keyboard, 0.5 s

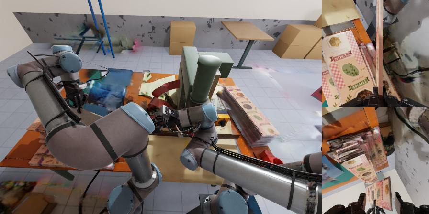R -62 536 377, -90 42 9, -25 -34 -91, 51. L -432 550 479, -1 94 -35, -50 -31 -81, 8. Camera 920, 1 73 68, 100 -2 0

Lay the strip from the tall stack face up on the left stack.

L> a12 f26 s5 i22 q6 l3 x8
